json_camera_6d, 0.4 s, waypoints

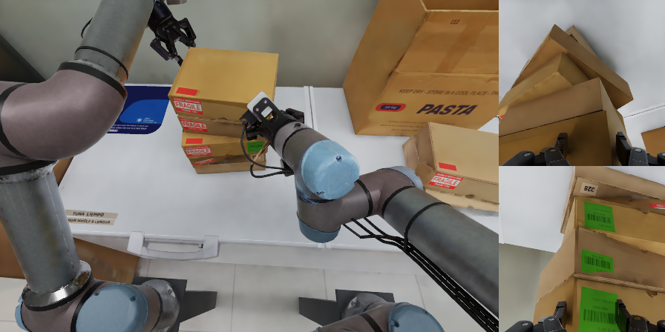R 35 -131 575, -27 -47 84, -94 30 -14, 55. L -181 -326 684, 55 68 48, 55 -73 40, 56. Camera 769, -2 -49 -87
{"right": {"position": [0.035, -0.131, 0.575], "rotation": [0.187, 0.832, 0.523, -0.944, 0.300, -0.140], "gripper": 0.055}, "left": {"position": [-0.181, -0.326, 0.684], "rotation": [-0.625, -0.046, 0.779, 0.553, -0.730, 0.401], "gripper": 0.056}}

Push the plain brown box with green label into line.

{"right": {"position": [0.055, -0.101, 0.583], "rotation": [0.236, 0.833, 0.501, -0.912, 0.368, -0.181], "gripper": 0.056}, "left": {"position": [-0.199, -0.333, 0.715], "rotation": [-0.622, -0.048, 0.782, 0.555, -0.732, 0.396], "gripper": 0.056}}
